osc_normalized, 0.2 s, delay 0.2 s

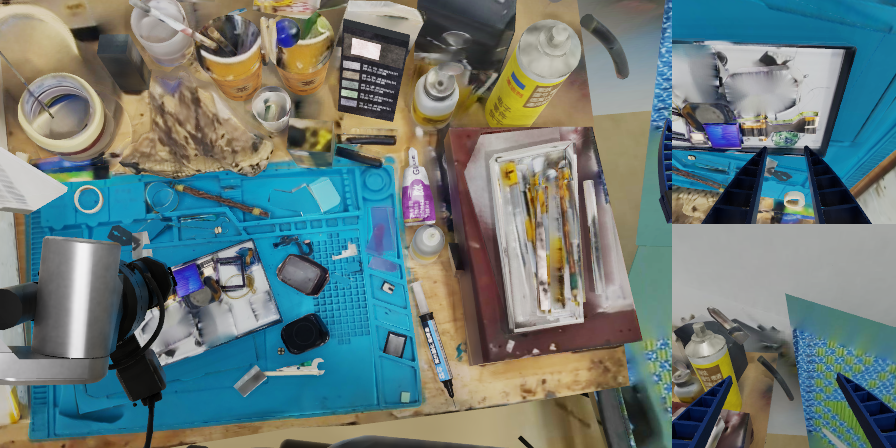R 439 -325 247, 94 25 -24, 26 -97 3, 102. L 243 281 36, 15 9 -98, -49 87 0, 36. Camera 159 28 1027, 19 2 -98, 9 -100 0

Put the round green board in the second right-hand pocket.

[0.000, 0.000, 0.000, 0.000, 0.000, 0.000, -1.00, 0.021, 0.015, -0.023, 0.000, -0.001, 0.003, 0.29]
